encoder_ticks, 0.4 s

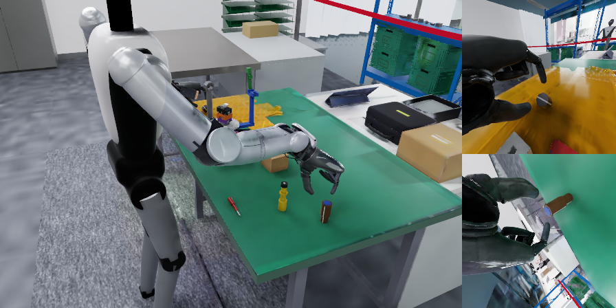R joints -41 -25 24 -57 60 43 31, 496 -472 95, -19 -44 -88, 92 -40 0, 51, tips 80 126 74, 41 143 147, 26 99 68, 2 107 72, -20 113 68. L joints -15 29 -11 -55 -44 16 -17, 452 423 63, 52 -21 -83, -83 8 -55, 47, tips 55 -119 99, 5 -140 151, -8 -97 68, -29 -99 69, -49 -97 67. Camera -161 -1176 768, 38 77 -51, 90 -44 0
1583,1764,2318,1399,2735,2537,2399,51,80,126,74,41,143,147,26,99,68,2,107,72,-20,113,68,1883,2373,1926,1417,1546,2225,1849,47,55,-119,99,5,-140,151,-8,-97,68,-29,-99,69,-49,-97,67

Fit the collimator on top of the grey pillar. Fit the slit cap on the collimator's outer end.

1562,1807,2284,1471,2833,2522,2377,53,79,127,73,41,142,147,26,99,68,2,107,71,-20,113,68,1882,2373,1926,1422,1545,2226,1851,52,55,-120,99,5,-140,151,-8,-97,68,-29,-99,69,-49,-97,67
